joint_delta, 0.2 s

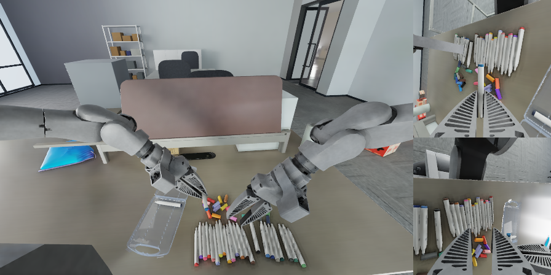R joints 39 -71 -147 -129 -24 31 24, 75 -57 107, 0 59 -81, 3 81 59, 44. L joints -13 70 117 -114 15 -35 -30, 166 49 110, 5 -63 -77, -17 76 -63, 11. Base. Camera -240 25 568, 87 2 -50, 1 -100 -1

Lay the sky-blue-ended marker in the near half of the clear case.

R549518479423555421652501 L465548521401409674371489 B500500500
